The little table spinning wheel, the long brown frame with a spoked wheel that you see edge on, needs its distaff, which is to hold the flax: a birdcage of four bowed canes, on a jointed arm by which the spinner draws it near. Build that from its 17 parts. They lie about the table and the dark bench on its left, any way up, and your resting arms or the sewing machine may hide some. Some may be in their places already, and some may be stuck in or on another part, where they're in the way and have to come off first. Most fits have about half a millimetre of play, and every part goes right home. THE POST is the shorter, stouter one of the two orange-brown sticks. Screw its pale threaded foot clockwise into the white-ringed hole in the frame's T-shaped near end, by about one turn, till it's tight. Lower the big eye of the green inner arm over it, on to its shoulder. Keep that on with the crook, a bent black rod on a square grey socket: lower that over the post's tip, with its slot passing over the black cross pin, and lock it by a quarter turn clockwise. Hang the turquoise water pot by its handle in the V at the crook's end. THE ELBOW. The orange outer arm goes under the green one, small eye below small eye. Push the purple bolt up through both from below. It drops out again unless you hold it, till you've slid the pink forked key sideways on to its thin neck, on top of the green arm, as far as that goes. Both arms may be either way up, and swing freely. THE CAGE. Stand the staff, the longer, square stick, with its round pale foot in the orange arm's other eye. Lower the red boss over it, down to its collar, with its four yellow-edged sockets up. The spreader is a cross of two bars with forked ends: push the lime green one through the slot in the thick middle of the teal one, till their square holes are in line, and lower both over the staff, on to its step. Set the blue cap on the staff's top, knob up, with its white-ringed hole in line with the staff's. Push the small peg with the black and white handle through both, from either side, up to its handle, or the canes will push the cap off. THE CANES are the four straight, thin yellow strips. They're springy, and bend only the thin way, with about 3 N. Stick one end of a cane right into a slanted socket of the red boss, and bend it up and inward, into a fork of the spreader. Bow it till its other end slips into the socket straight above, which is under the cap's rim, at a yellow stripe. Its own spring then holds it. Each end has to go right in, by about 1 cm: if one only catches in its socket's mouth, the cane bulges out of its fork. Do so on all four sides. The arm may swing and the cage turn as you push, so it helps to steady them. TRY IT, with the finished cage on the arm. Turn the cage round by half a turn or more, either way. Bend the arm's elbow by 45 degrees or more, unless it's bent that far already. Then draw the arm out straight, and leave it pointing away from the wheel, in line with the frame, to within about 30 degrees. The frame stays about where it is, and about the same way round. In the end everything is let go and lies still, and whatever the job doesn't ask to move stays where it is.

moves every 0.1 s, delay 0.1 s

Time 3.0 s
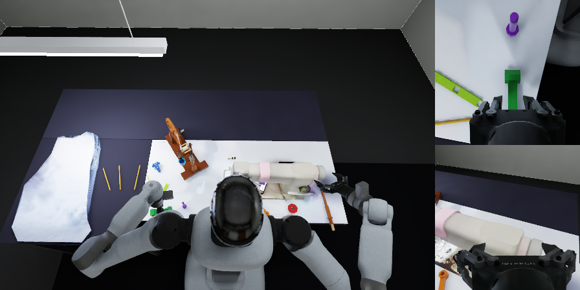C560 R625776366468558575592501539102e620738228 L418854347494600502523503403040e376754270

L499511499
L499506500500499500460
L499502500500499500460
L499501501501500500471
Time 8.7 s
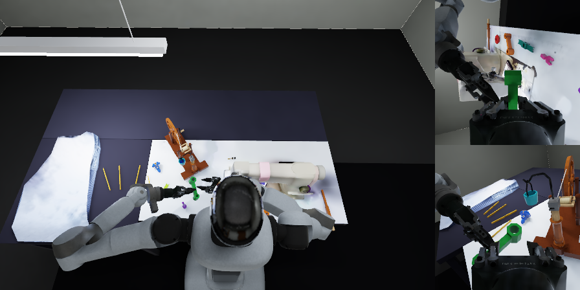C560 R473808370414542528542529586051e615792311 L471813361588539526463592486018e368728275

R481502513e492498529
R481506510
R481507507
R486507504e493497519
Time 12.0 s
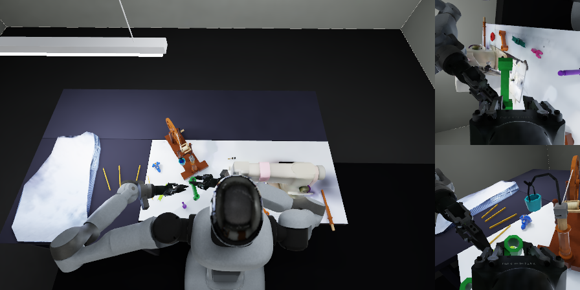C560 R462811375413541529542528586033e609791324 L459814365586544525459590484038e368726276

L487522525497500505500
L486525529497499507500
L485528535497499508500
L484529542495499510500
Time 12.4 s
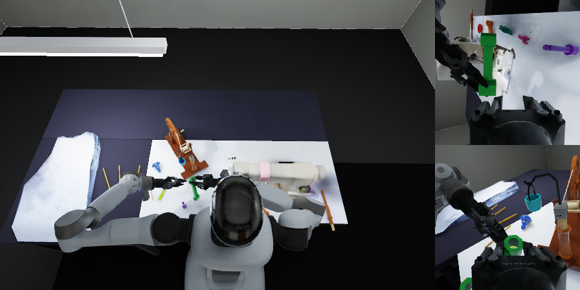C560 R462811375413541529542528586033e609791324 L454823376583551524452586481038e366725292

L482531548493498513500
L483525548492497515500
L485519546491496515500
L489510538491495513500e515485546
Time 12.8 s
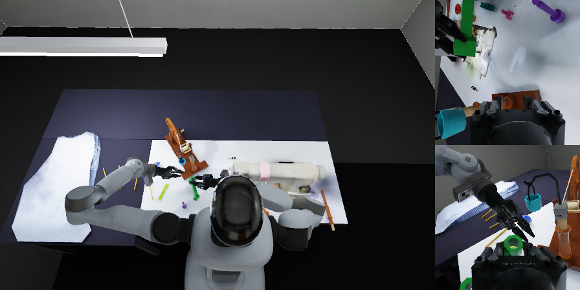C560 R462811375413541529542528586033e609791324 L448834394571567520440573469038e369722314

L491505531491495512500e515482540
L492500523491495511500
L496496520490494511500
L499491519489495511500
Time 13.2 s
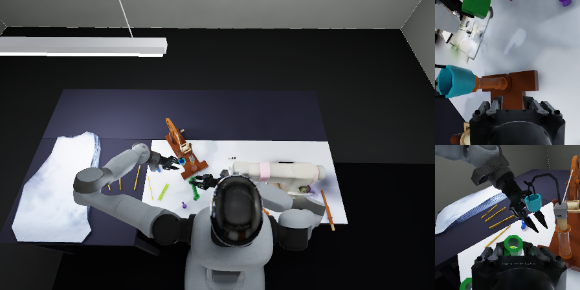C560 R462811375413541529542528586033e609791324 L446835406559580514432558455038e374716330

L502487518489496512500
L503482516490497512500
L505479513490499512500
L509472511489500513500
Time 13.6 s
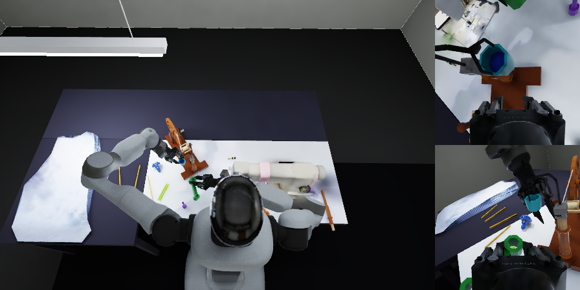C560 R462811375413541529542528586033e609791324 L448830412545589503428538443038e383707343

L512465510488501514500
L515459507489502514500
L515459504491503513500
L514465502493503510500e525486515
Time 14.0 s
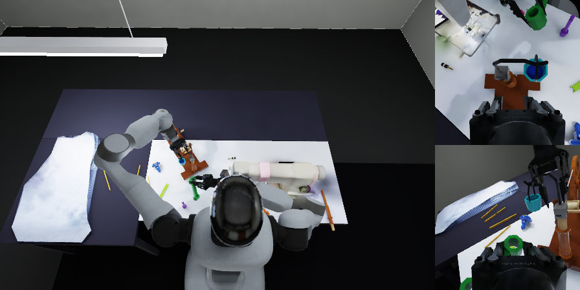C560 R462811375413541529542528586033e609791324 L454816413529595485422514439038e397696355

L512471502495503507500e518492510
L509480501497502504500
L506485502498501504500
L502492501
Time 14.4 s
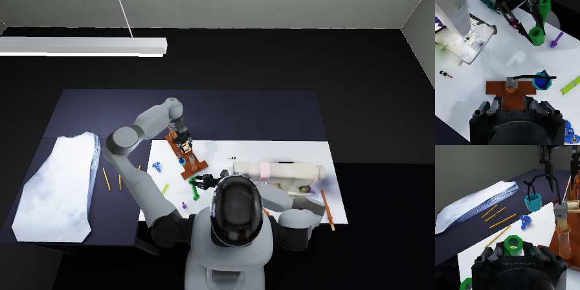C560 R462811375413541529542528586033e609791324 L458805413519595477419502442038e405692360

L501497502
hold
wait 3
L503508493
L507515486500500499500
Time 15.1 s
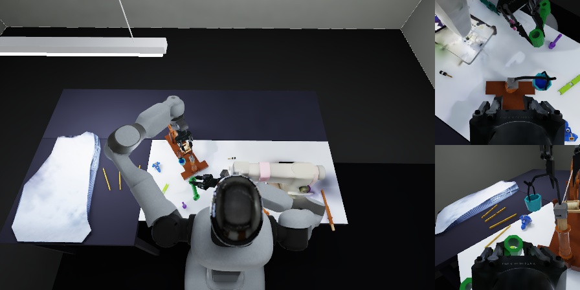C560 R462811375413541529542528586033e609791324 L459804414518596477419501442038e406691361

L508522482
L506526484
L504522489
L502516492
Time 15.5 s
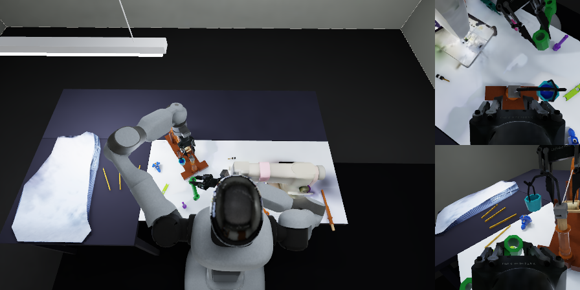C560 R462811375413541529542528586033e609791324 L462812409519596477419502442038e405693361

L501508496500501500461
L500504497500501500461
L500501499500500500472
L500501499500500500476
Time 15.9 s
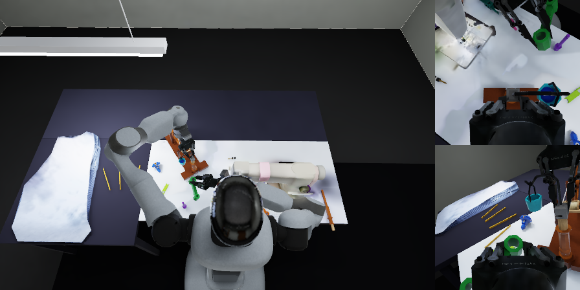C560 R462811375413541529542528586033e609791324 L462815408519596477419502442024e405694361

L500501499500500500477
L500501499500500500476
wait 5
L499501499500494500490
L499501499500488500490
L499501498499479500490
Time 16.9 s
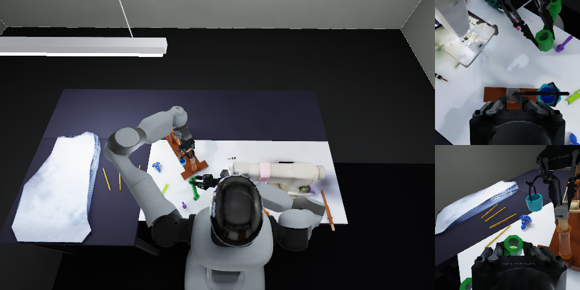C560 R462811375413541529542528586033e609791324 L462815408521596480424503435024e403694359

L499501498499473500490
L499501498500467500490
L499501497500463501490
L500501496499461500490
